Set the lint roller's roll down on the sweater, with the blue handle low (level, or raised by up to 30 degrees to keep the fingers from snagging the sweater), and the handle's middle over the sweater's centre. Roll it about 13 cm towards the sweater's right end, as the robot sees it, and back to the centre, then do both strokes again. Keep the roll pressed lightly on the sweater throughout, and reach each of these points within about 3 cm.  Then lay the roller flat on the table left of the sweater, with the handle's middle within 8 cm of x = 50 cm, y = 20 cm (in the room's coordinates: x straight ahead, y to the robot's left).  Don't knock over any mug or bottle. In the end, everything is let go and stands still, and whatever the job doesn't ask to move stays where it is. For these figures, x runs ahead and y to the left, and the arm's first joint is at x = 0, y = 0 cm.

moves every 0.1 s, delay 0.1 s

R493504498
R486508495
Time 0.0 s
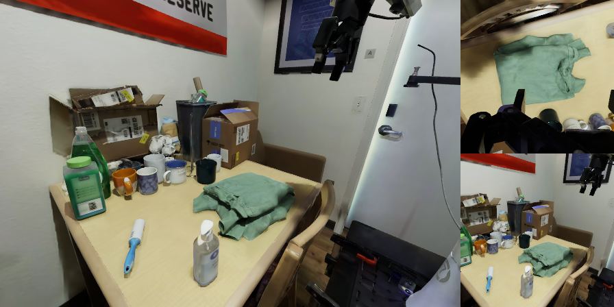C519 R559492371485599505420491441086e634440267

R470516490
R456523486500502500500
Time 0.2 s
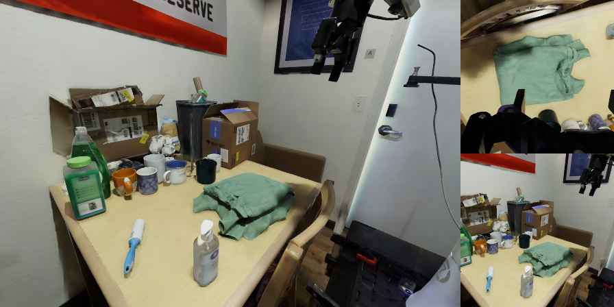C519 R558493370485599505420491440086e634440267

R440533481500504500500
R431540478500505499500
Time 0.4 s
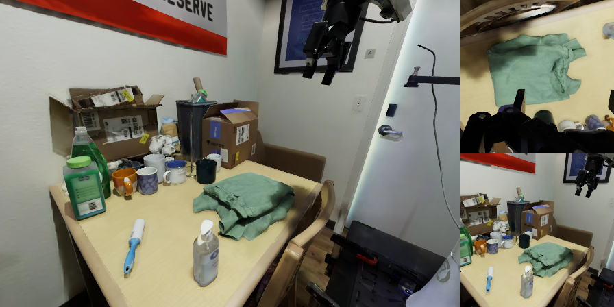C519 R554495369485599505420491440086e634440268

R425545477500506499500
R424548477500508499500
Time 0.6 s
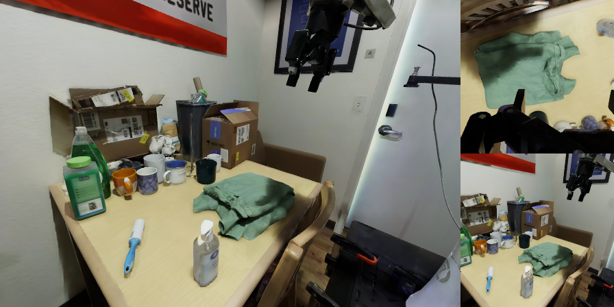C519 R541502364486599506419492442086e631438270

R424549477500509499500
R425549478500510498500
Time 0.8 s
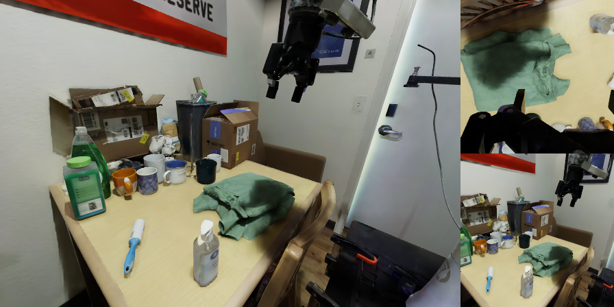C519 R530509360487599507418493444086e626435273

R425549478499510498495
R425550478499511498495
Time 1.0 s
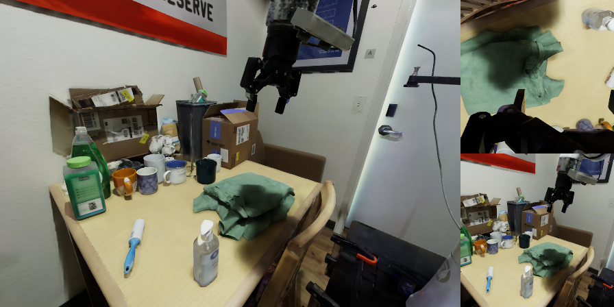C519 R519516357488599508415494447085e621433277

R424550479498511498489
R422550480498512498494
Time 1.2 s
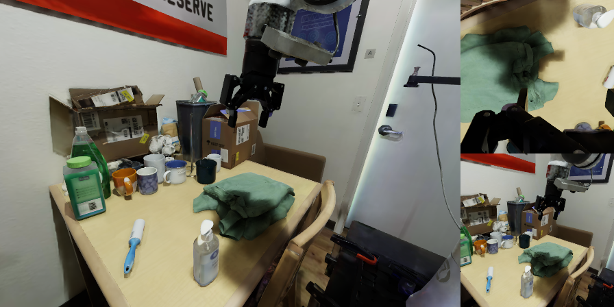C519 R509524353490599509413495451080e613430282

R421551482499511498488
R421553484500511497493
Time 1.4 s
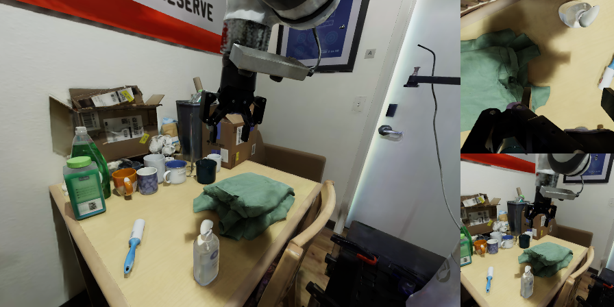C519 R499531348491599509410496456074e605429287

R422556485500510497486
R422558485499510497490
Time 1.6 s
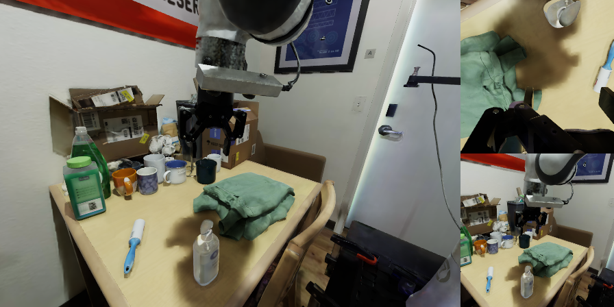C519 R489539345493599510408497460068e595429294

R423560486499509498488
R424563486499509498494
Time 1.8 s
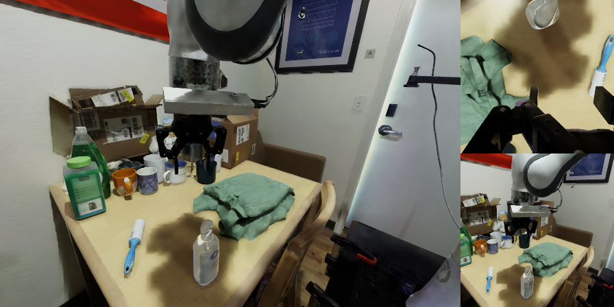C519 R479547342495599510407499464060e585431302

R426566486499508499492
R427569485499507499500
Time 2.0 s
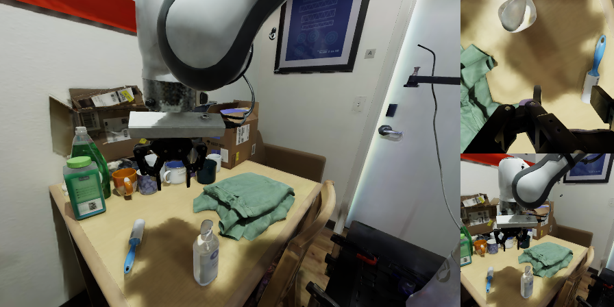C519 R469556339496599510405500467054e575435309

R436566489499505500500
R444562493500504500500
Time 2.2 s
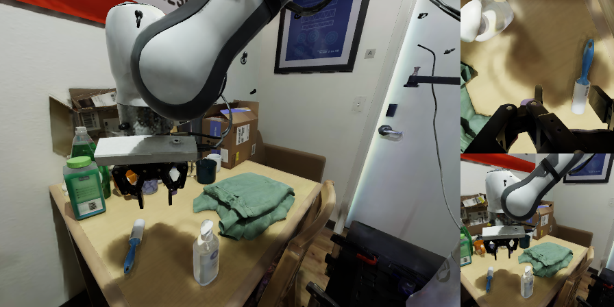C519 R460566335497600509405500470052e565441315

R456551498501503500500
R464541501
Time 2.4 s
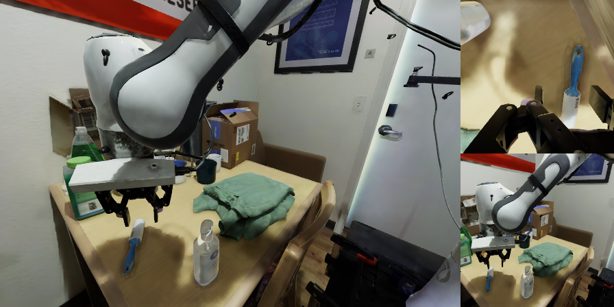C519 R455573334497600508404500471052e558446318

R473527503
R480518504
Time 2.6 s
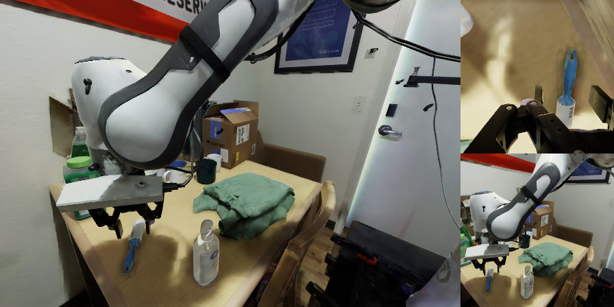C519 R450582332498600508404500472052e551452320

R486508505
R491503506
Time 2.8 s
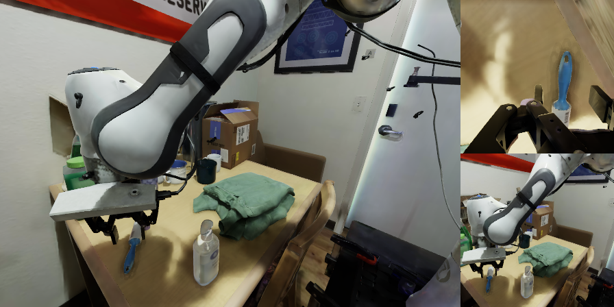C519 R447585332498600508404501472052e548455320

R493500506
R495499506
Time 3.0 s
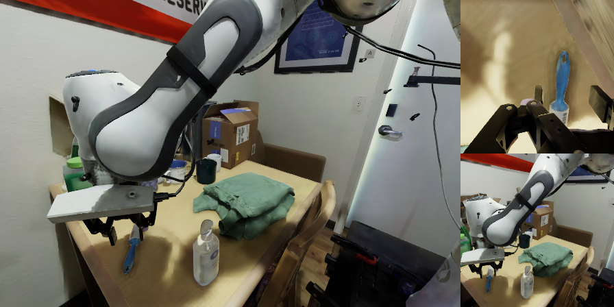C519 R446585332498600508404500472052e547456320

R496499505
R497500505
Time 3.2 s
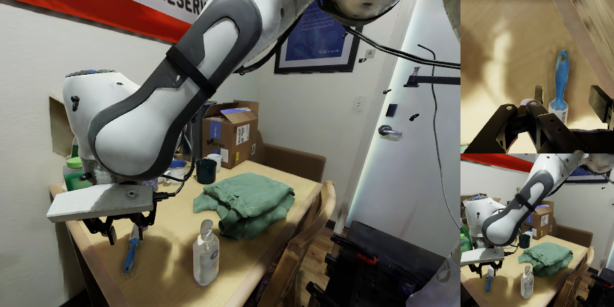C519 R446585332498600508404500472052e547456320

R497500504
R498500502
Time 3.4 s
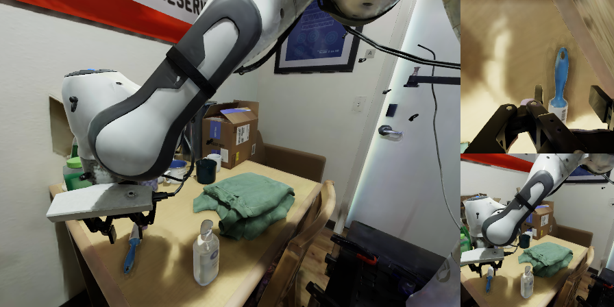C519 R446585333498600509404500472052e547456320

hold
hold
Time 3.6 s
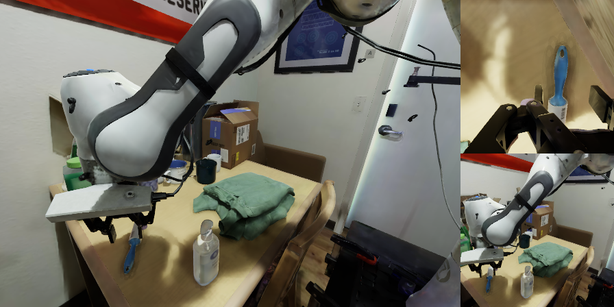C519 R445585333497599510404500473052e547456320

hold
hold
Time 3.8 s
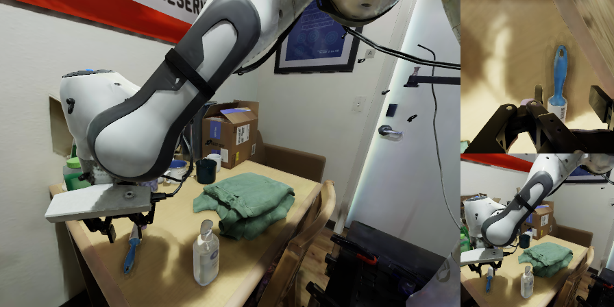C519 R445585333497599510404500473052e547456320

R500507500500500500493
R499514500500500500493
R497527500500500500495
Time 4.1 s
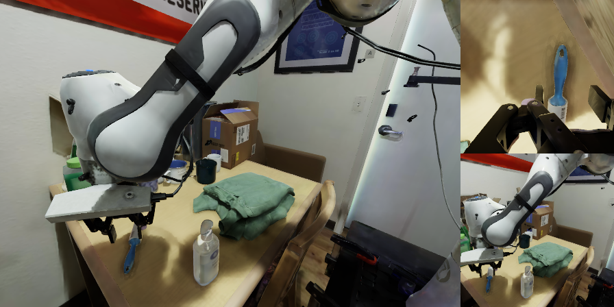C519 R445585334497599510404500473051e547456320

R496537500
R495542500
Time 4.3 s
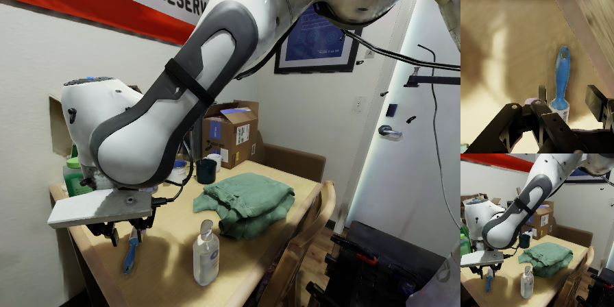C519 R445589334498599510404501473045e545458320

R495544500
R495536500
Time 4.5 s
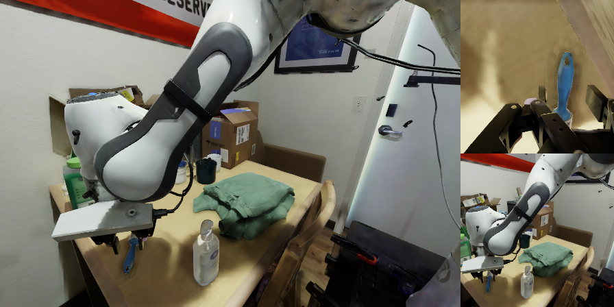C519 R445595334498599510404501473045e543462321

R495528500
R496517500
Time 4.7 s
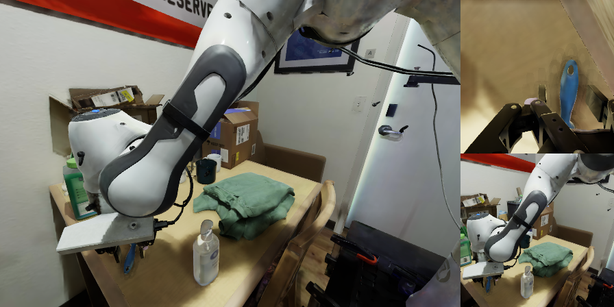C519 R445601334498599510404501473045e540465321

R496509501
R497503501
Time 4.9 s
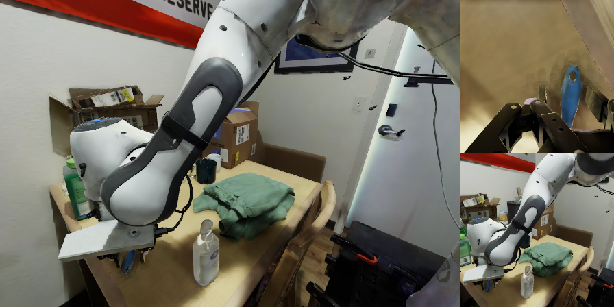C519 R445604334498599510404501473045e539467322

R497500500
R498499500
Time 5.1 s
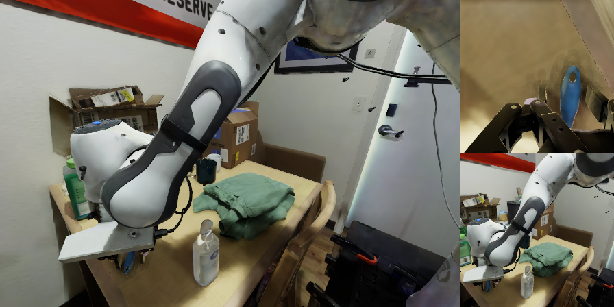C519 R445605334498599510404501473045e539468322

hold
hold
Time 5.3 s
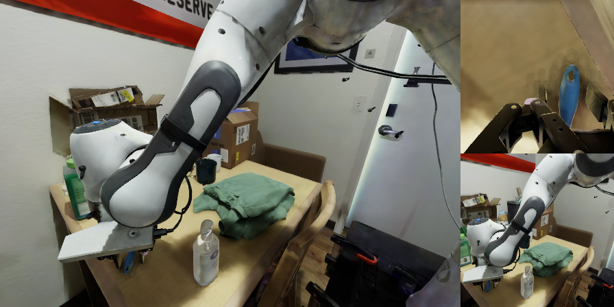C519 R444605334498599510404501473045e539468322

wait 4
R501500500500500500460
R501500500500500500460
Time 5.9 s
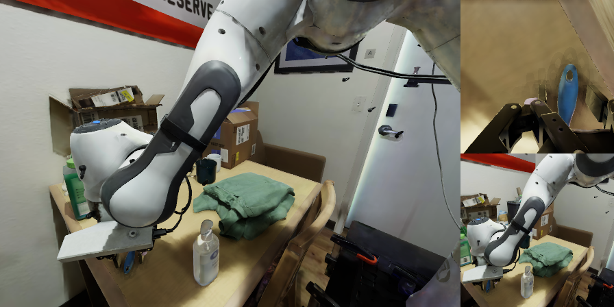C519 R444605334497599510404500473044e539468322

R501500500500500500460
R501500499500500500467
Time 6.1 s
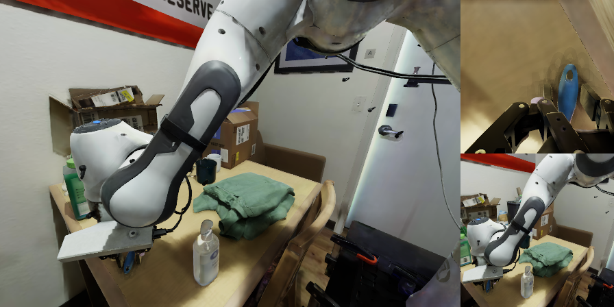C519 R444605334497599510404500473034e539468322

R501500499500500500476
R501500499500500500482
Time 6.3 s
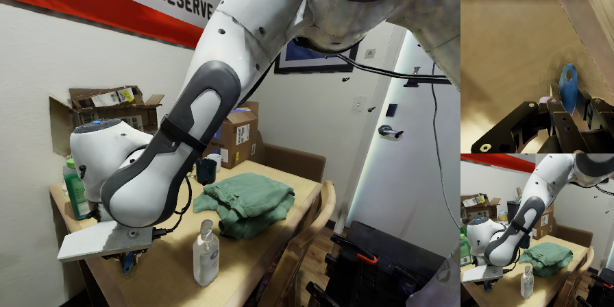C519 R444605334497599510404500473019e539468322

R501500500500500500482
R501500500500500500482
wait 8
R502491500
R503483501
R508466505
R514449509
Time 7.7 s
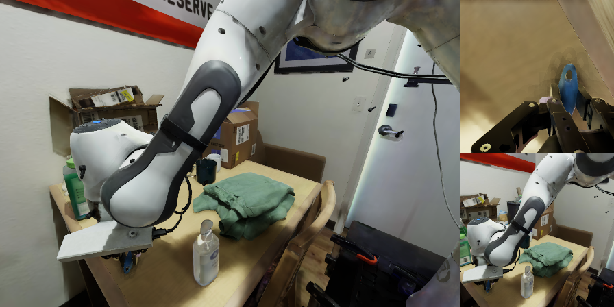C519 R444605334497599510404500473019e539468322

R530435520
R546427527
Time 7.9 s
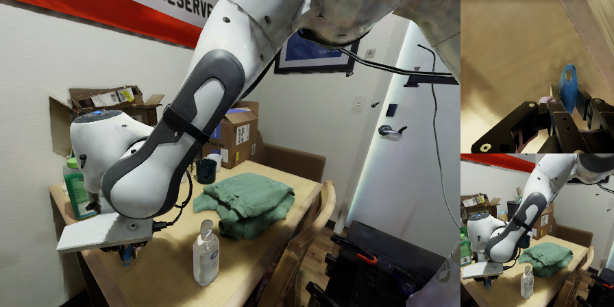C519 R443601335496599511404499473019e540465321

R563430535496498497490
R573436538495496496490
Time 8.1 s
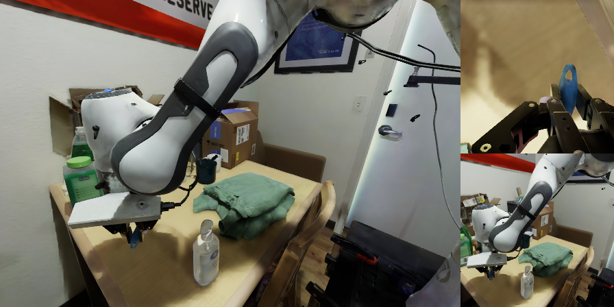C519 R448589341495599512403499475018e547457321

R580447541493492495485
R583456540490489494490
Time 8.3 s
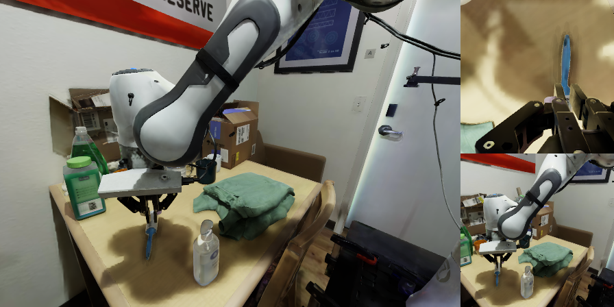C519 R457581349496599511403499474008e555450322

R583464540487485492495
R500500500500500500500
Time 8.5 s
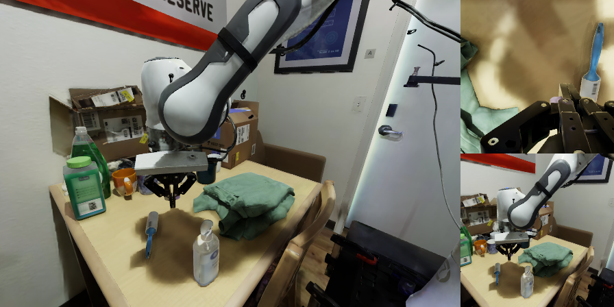C519 R469575357499600507405501470001e563444322

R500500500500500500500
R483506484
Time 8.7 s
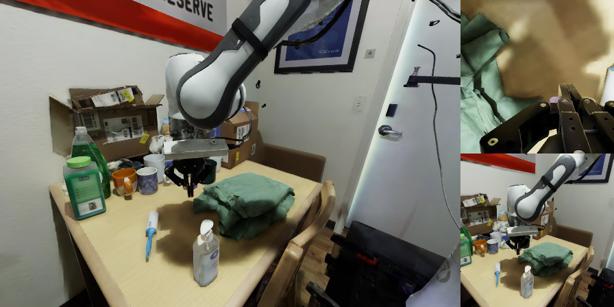C519 R476573363501600505405502468001e567442323

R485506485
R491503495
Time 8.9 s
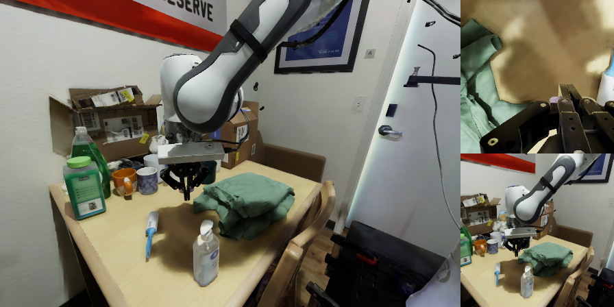C519 R474574359500600506405502469001e566442322

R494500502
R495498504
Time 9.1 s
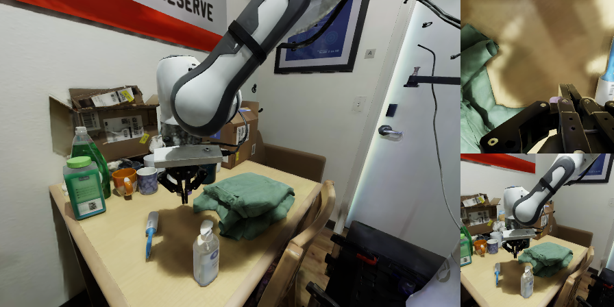C519 R473575358500600506405502469001e566443322

R495498503
R495499501
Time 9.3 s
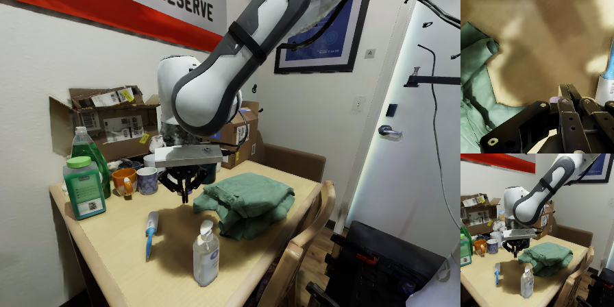C519 R473575359500600506405502469001e566443322

R496499501
R497500500
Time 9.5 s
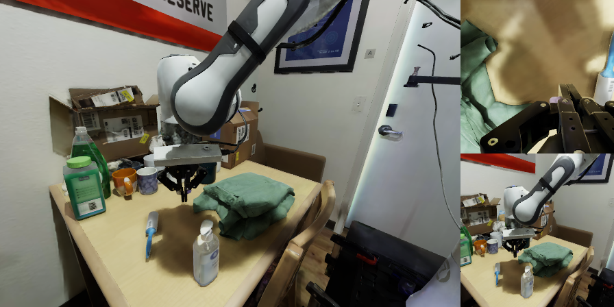C519 R472574359500600506405502469001e566443322

hold
hold
